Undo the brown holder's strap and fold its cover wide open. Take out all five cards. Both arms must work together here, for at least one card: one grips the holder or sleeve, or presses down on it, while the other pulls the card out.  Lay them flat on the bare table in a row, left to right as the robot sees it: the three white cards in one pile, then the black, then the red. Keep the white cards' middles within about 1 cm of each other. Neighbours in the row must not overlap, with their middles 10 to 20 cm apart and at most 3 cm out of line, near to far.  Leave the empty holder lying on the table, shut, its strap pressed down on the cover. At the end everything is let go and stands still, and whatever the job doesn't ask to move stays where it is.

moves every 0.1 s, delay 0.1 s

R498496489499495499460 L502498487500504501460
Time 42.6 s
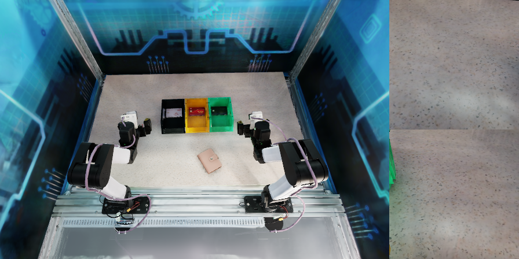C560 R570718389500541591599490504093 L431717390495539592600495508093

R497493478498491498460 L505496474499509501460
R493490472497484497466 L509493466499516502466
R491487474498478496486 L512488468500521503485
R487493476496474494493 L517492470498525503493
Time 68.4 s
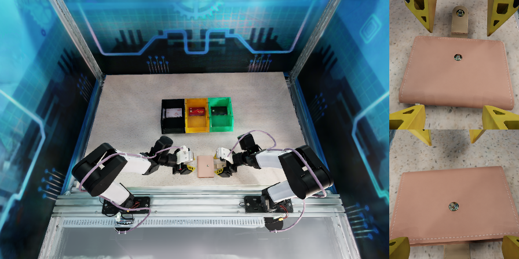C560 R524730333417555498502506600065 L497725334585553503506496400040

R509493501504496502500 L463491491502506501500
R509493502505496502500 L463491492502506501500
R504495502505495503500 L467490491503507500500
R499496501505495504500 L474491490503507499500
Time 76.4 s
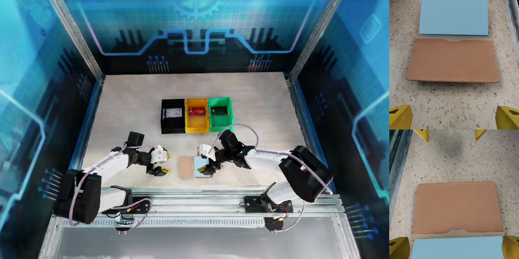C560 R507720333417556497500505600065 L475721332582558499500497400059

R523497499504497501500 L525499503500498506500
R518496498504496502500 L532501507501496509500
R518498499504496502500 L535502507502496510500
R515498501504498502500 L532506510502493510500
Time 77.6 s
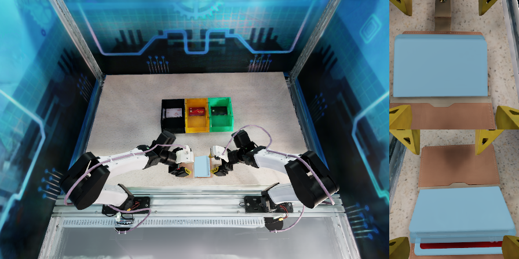C560 R517723333417556496498505600065 L496724330572569495499494400059

R504495502503499502500 L509506508504496504500
R504495502503499502500 L509507508504496504500
R503494503503499502500 L507505507504496503500
R502495502503499502500 L505503507504496502500
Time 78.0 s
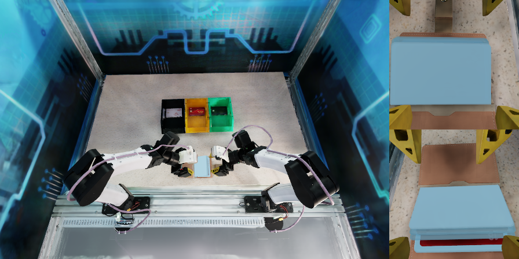C560 R518723333417555496498504600065 L499725331570571496500494400059

R502495502503500501500 L503502508504497502500
R502495502503500501500 L503502507504497502500
R502494503503500501500 L502502506504497502500
R501494503503500501500 L502502506504497502500
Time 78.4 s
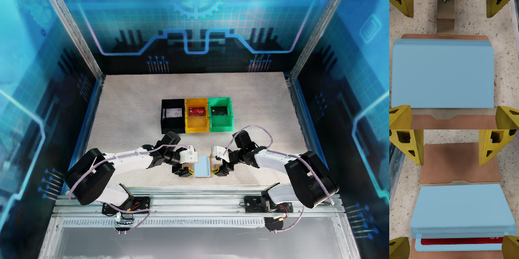C560 R518723333417555495498505600065 L499725331571571496501494400059

R501494503503500501500 L502502505504497502500
R501494503503500502500 L502502505504498502500
R501494503503500502500 L502502505504498502500
R501494503503500501500 L501502505504498502500
R501493504503500502500 L501502505504498502500
R501493504503500502500 L502502505504498502500
R501493504503500502500 L502502505504498502500
R501493504503500502500 L502502505504498502500
R501493504503500502500 L501502505504498502500
R501493503503499501500 L501502505504498502500
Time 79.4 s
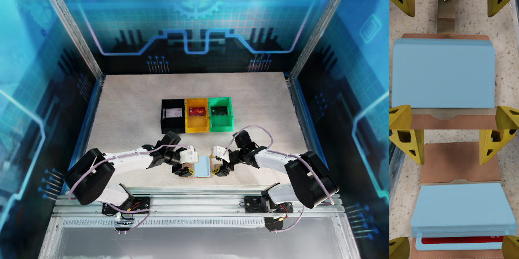C560 R519723333417555496498504600065 L499725331570571497501495400059

R500495502503499501500 L501501505503498501500
R500497502 L502501505503498501500
R499497502 L502501504503498501500
R499497502 L502501504503498501500
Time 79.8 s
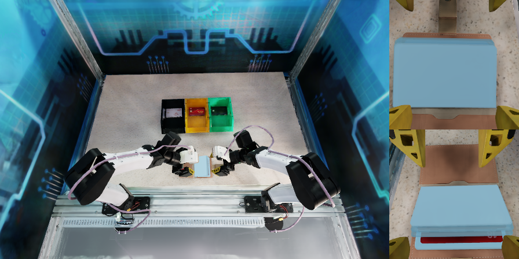C560 R519722333416555496497503600065 L499725331570572498501496400059

R499497502 L501501504502498501500
R499497502 L501501504
R499497502 L501501504
R499497502 L501501504
R499498502 L501501504
R499498502 L501501504
R499498502 L501501503
R499498502 L501501502
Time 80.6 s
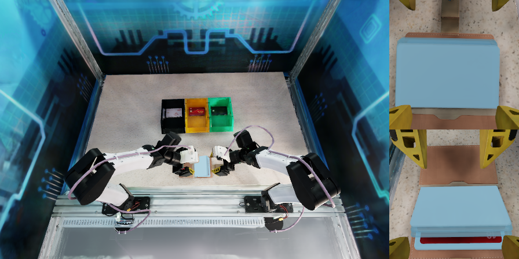C560 R519722333416555496497502600065 L499725332569572499502497400059

R499498502
R499498502
R499498502
R499498502
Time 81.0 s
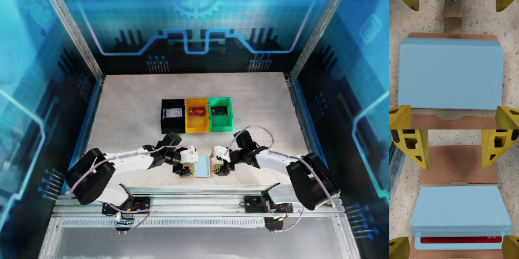C560 R519722333416555496497502600065 L499725332569572500503497400059

R499499502 L506505502502500498500
R500501501499500500500 L511511503504501496500
R500502500 L509513502503501497500
R500503500 L502514499501500499500
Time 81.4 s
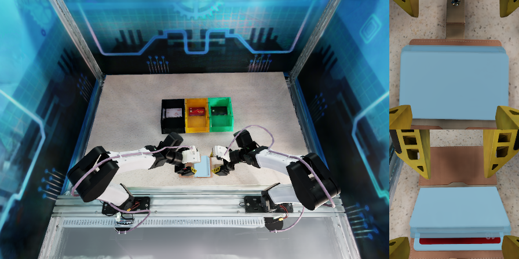C560 R519722333416554496497502600065 L503727334571570501502500400059

R500505500498500499500 L497513497499499501500
R501506500 L494514495497500503500
R501506500 L493515494497500503500
R501505500 L492513493497500503500
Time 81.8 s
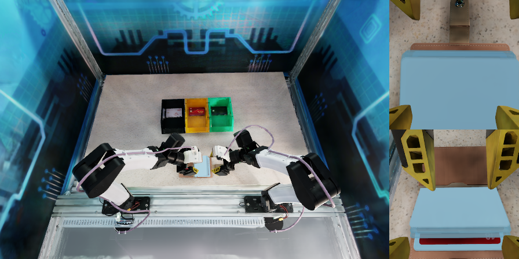C560 R519722333416554496497502600065 L503729334571571501502500400059

R500505499 L493512494497500503500
R500505499497500499500 L492512493497500503500
R500505499497500499500 L488515491496500505500
R500505499497500499500 L485516489495499506500
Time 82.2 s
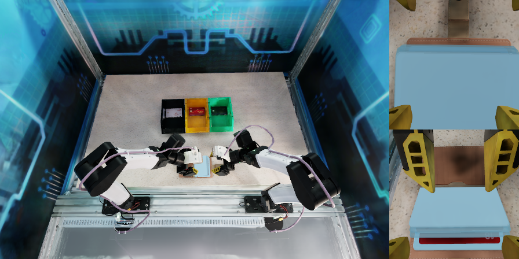C560 R519722333416554496497502600065 L503730334570571501502499400059

R500506499497500499500 L481519487494499507500
R500506499497500499500 L478522485492499509500
R501505499 L479520485493499508500
R500503500 L477523483492499509500
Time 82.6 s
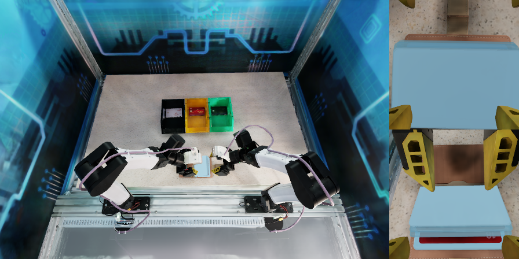C560 R519722333416555496497503600065 L503731334570572501503499400059

R500503500 L475525481491499510500
R500503500 L472526480490499511500
R501503500 L473526480490499511500
R501503499 L471528478490499512500
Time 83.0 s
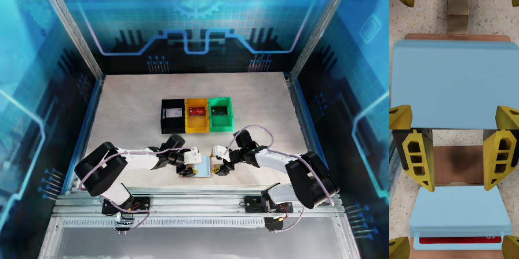C560 R519722333416555495497503600065 L503731334570572501503498400059

R501503499 L470529478489499512500
R500502499 L468530477489499513500
R500502499 L467531476488499514500
R500502499 L467531476489499514500
R500503499 L467531476489499514500
R500502499 L467531476489499514500
R500502499 L467531476489499514500
R500502500 L467531476489499514500
R500502499 L468531476489499514500
R500502499 L468531476489499514500
L468530476489499514500
L468530476489499514500
L468530476489499514500
L468530476489499514500
L466532475488499515500
L464534473487499516500
L462535472486499516500
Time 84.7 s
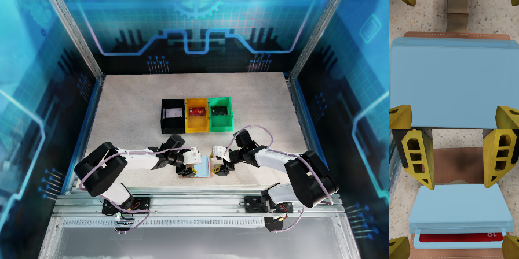C560 R519723333417555495497504600065 L502731333570572501503498400059

L460537470486498517500
L458538468485498518500
L457539467484499519500
L459538468485499519500
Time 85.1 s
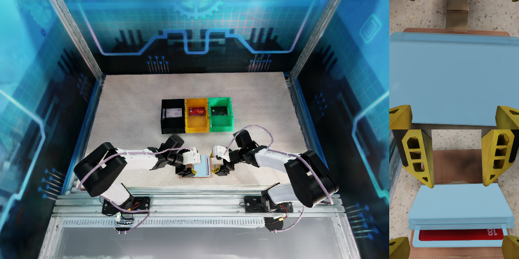C560 R519723333417555495497504600065 L501732333570572501504497400059

L459538468485499519500
L460537469485499519500
L460537469485499518500
L460537469485499518500
L460537469485499518500
L460537469485499518500
L460537469485499518500
L461537469485499518500
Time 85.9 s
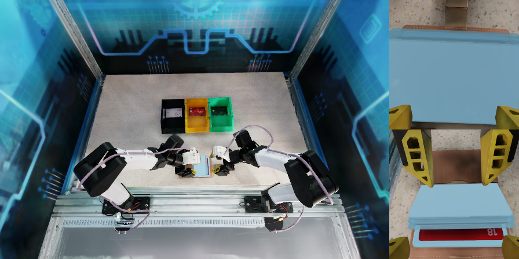C560 R519723333417555495497504600065 L501732333569572500504497400059

L461537469486499518500
L461537469486499518500
L461537469486499518500
L461537469485499518500
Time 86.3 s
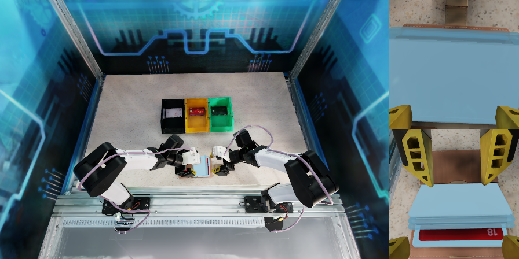C560 R519723333417555495497504600065 L501732333569572500504496400059

L461536470485499518500
L461536470486499518500
L463535470486500517500
L469529474488500514500
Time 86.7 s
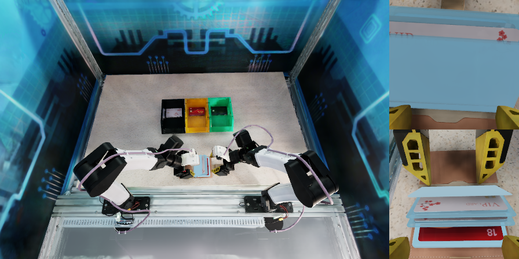C560 R519723333417555495497504600065 L499734332566575499505494400059

L468529475488500514500
L468529474488500514500
R492499501502501501500 L469529474488500514500
R483498503505501502500 L469529473488500514500
R477497504507501503500 L469529474488500514500
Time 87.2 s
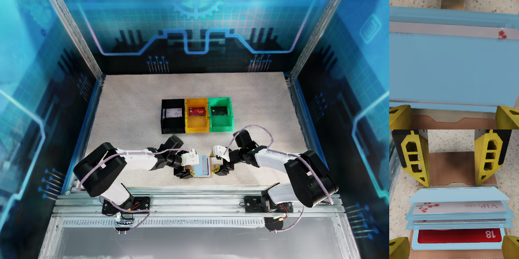C560 R517722333416553495496503600065 L499734332566575499505494400059

R474497508509502504500 L469529474488500514500
R483501510506504501500 L468529474488500514500
R492505510503505499500 L469529474488500514500
R498508509502505498500 L469529474488500514500
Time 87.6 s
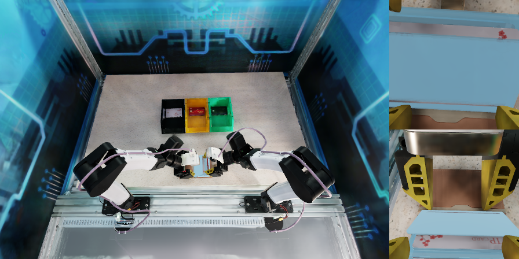C560 R511722332414551495495500600065 L499734332566575499505494400059

R501510506501504497500 L469529474488500514500
R501510504500503496500 L468529474488500514500
R502510503500502496500 L468529475488500514500
R502511503499502496500 L469529474488500514500
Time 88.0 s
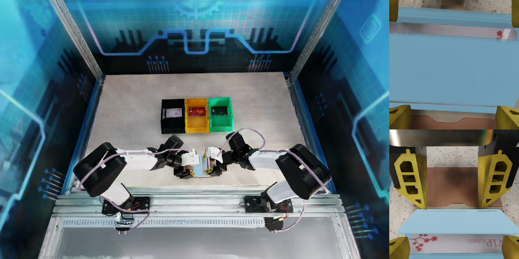C560 R511724333414551496496501600065 L499734332566575499505494400059

R503513502499502495500 L469529474488500514500
R505514500498503494500 L469529474488500514500
R507516498497503492500 L469529474488500514500
R508517498496503492500 L469529474488500514500
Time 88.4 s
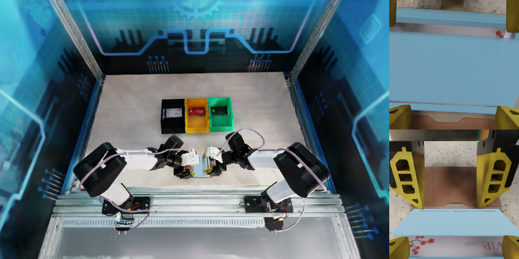C560 R510725333414551496496501600065 L499734332566575499505494400059

R509519497496504491500 L469529474488500514500
R510521496495504490500 L468529474488500514500
R511523495495504489500 L468529474488500514500
R511522495495504489500 L469529474488500514500
R511522495495504489500 L469529474488500514500
R511522495495504490500 L469529474488500514500
R511521495495504490500 L469529474488500514500
R511521495495504490500 L469529474488500514500
R511521495495504490500 L468529474488500514500
R511521495495504490500 L468529474488500514500
R511521495495504490500 L469529474488500514500
R511521495495504490500 L469529474488500514500
R510519495495503491500 L469529474488500514500
R509517495495503492500 L468530474488500514500
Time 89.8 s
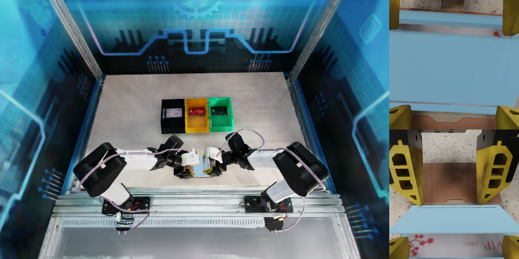C560 R511726334415553497497501600065 L499734332566575499505494400059

R509515495495502493500 L468530474488500514500
R508514495495502493500 L468530474488500514500
R508513495495502493500 L469530474488500514500
R508513495495502493500 L469530473488500514500
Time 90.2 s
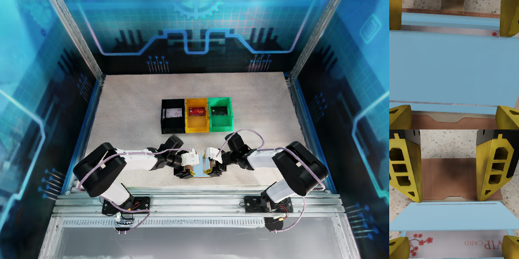C560 R511727334416554497497501600065 L499734332566575499505494400059

R508512495495502494500 L469530474488500514500
R508512495495502494500 L468530474488500514500
R503508497498501497500 L468530474488500514500
R498503500501500501500 L468530474488500514500
R496503500 L476521480491500510500
R494502500 L483512487494500506500
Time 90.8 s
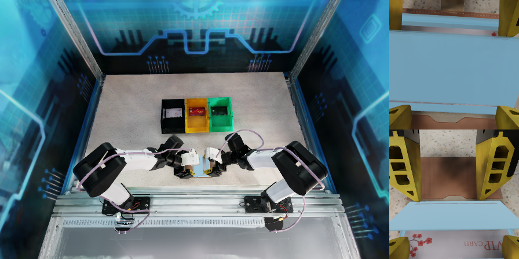C560 R510728334416553497497500600065 L499733332567575499505495400059

R495501500 L491504494498500503500
R497500500 L497497501501500499500
R498499500 L494495499497500504500
R498499501 L493492498493500508500
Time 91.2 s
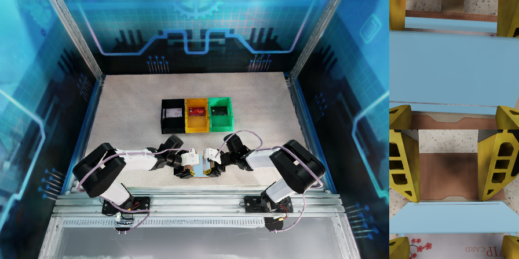C560 R510728334416554498498501600065 L499733332567575499505495400059

R498499501 L491489497490500511500
R497495501 L487490494488500514500
R496494501 L472495491491500510500
R496494502 L459499489494500505500
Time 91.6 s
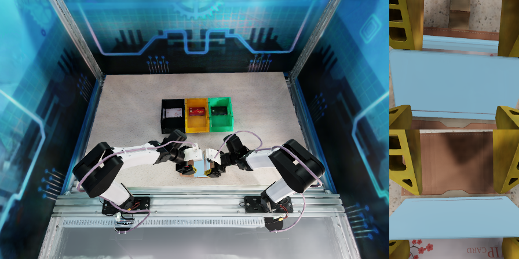C560 R510729333417555498499502600065 L501727334562578496506490401059

R493492502 L452499489498501497500
R490490501 L455495486502504489500
R484484502501499501500 L461494484503507484500
R479478503501499500500 L467491485505508481500
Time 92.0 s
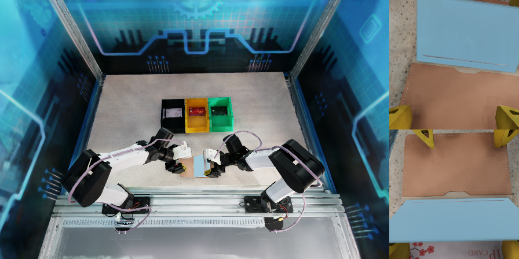C560 R509729332418557497498503600065 L485726335567574501511492401059

R472477505 L473490488507509480500
R467477506 L477488488508509479500
R463481509504501504500 L488490487506510484500
R460485512504501505500 L497492485504509488500
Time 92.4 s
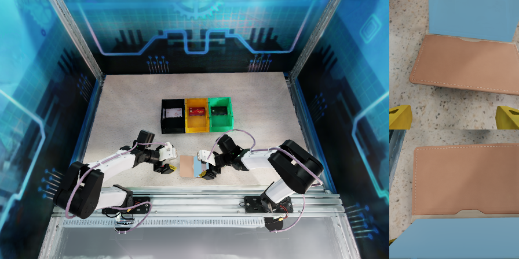C560 R502729330421560493496506600065 L477724336577564504508497400059

R462491514505502507500 L502493485502509492500
R465497514505502507500 L501496486501506494500
R480484513505502507500 L500497487500505495500
R494472512503503505500 L499498487499504496500
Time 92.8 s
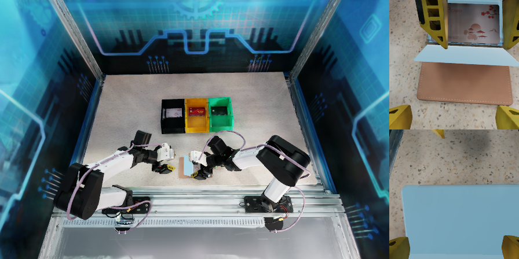C560 R495731331420559494496504600065 L478724335579562503505499400059

R514467511503502505500 L507497487499504496500
R526464511503502506500 L514496488499503497500
R526467511504500508500 L516496489498503498500
R524474504505496509500 L524499492498501503500
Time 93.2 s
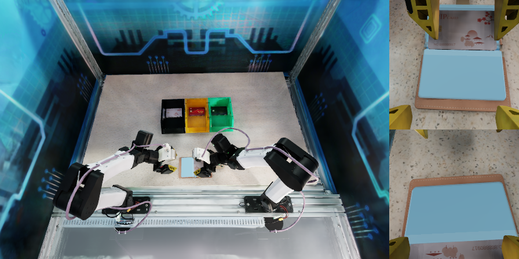C560 R504727334421561500504506600065 L482723333580561500501499400059

R521480499505493510500 L528501497498499507500
R516480498505493510500 L527501501498498508500
R508480499506493510500 L523502507499495508500
R502480500507493510500 L518504507499494508500
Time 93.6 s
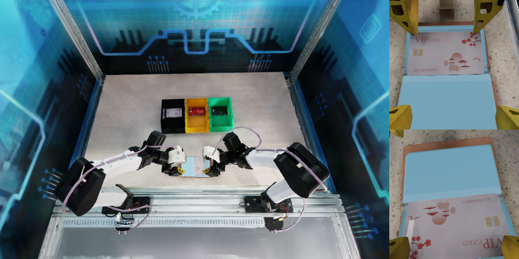C560 R512728334420561498504508600065 L492723332575566498499498400059

R499480501507493510500 L517505505499496507500
R499480502507494510500 L514504504499496506500
R497479503507494510500 L510503505500497505500
R496479503507495510500 L507503503500497504500
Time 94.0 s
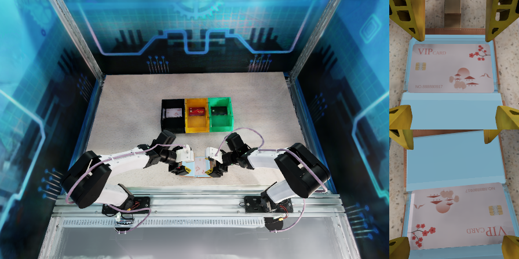C560 R513729333420560497502508600065 L497724333571571499501498400059

R496480503507495509500 L506505503500498504500
R496481504507495509500 L505506502499498503500
R496482504507496509500 L506506502500499503500
R497483504507496509500 L506505502500499503500
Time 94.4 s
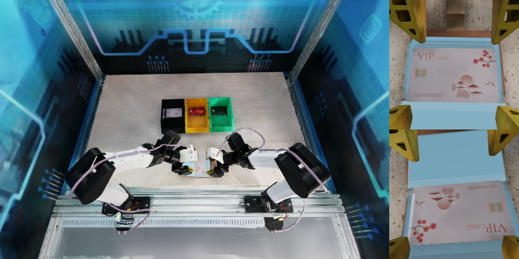C560 R514729333419559497501507600065 L499726333568573499502497400059

R496482504507496509500 L505502502
R495482504506496508500 L503501502
R493481505506496508500
R492480505507496508500
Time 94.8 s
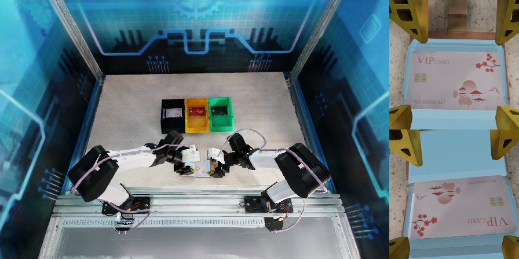C560 R515729333419559497502508600065 L500727334567574500502498400059

R492480505507496509500
R492480505507496509500
R492480505507496509500
R492479506507496509500
R492479506507496509500
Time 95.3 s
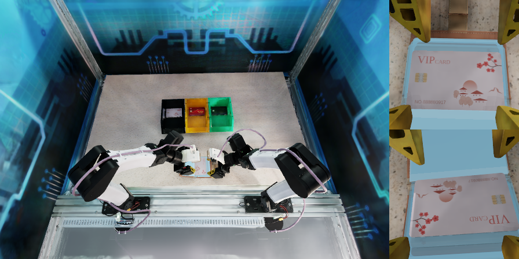C560 R515730332419559496501508600065 L500727334567574500502498400059

R492480507507496508500
R492480507507496508500
R492480507507497508500
R492480507507497508500
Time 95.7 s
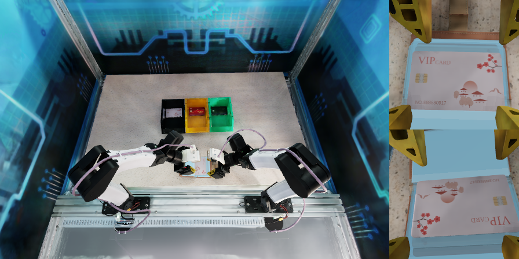C560 R515729332419559496501508600065 L500727334567574500502498400059

R492480507507497508500
R492480507507497508500
R492480507507497508500
R492480507507497508500
R493482508507497507500
R494486507506498505500
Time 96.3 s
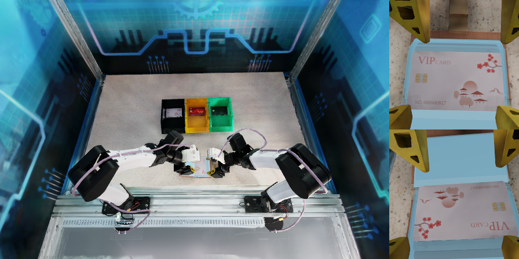C560 R514727333417555496499505600065 L500727334567574500502498400059

R496490506504499503500
R496492505503499502500
R496493505503500502500
R496493505503500502500
R496493505502500502500
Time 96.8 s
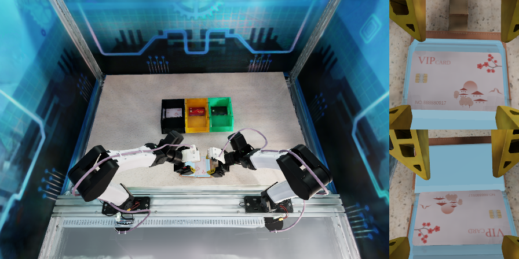C560 R514726333416554496498504600065 L500727334567574500502498400059

R497494505
R497494504
R492496506505501503515 L506502500502501498531
R488497508507502505515 L512504501503502497531
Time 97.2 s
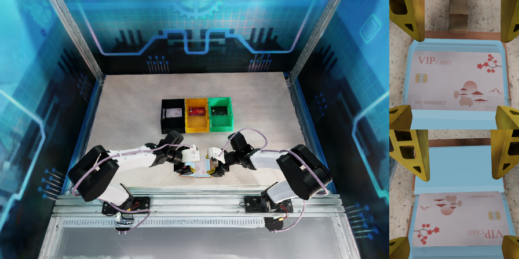C560 R514726333416554497498503600072 L500727334567574500502498400074

R489498507506502504508 L511504501503501497515
R494507503501502501500 L505506502502500498500
R498514501498502498500 L501507502501499500500
R501518498495502496500 L498507501
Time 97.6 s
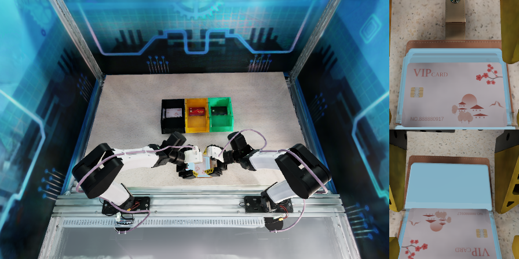C560 R511724335413549500498496600080 L503728334568573500500499400089

R502519496494502495500 L497507500
R502515497495502496500 L497504500
R502516497495502495500 L498503499
R502517496495502495500 L497503500
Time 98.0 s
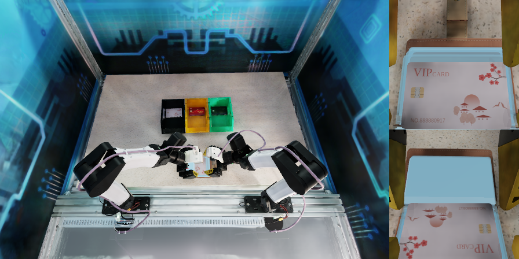C560 R511726335414550498498499600080 L503729334568573500500499400089

R502518496494502495500 L498503499
R502518496494502495500 L498503499
R502515496495502495500 L498503500
R502512497497502496500 L497503500
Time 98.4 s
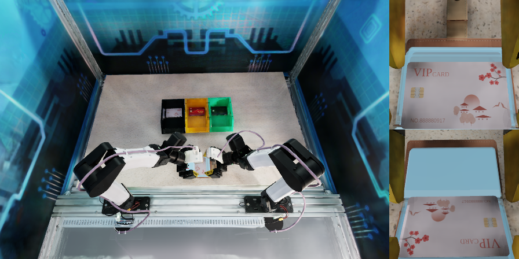C560 R512729334415552497498502600080 L503729334568573500500499400089

R501510498497502496500 L497503500
R501510497497502496500 L498503500
R501510498497502496500 L498503500
R501510498497502496500 L497503500
R502510498497502496500 L497503500
R502510498497502496500 L498503500
R501510498497502496500 L498503500
R501510498497502496500 L498503500
R502510498497502496500 L498503500
R502510498497502496500 L497503500
R501510498497502496500 L497503499
R501510498497502496500 L497503499
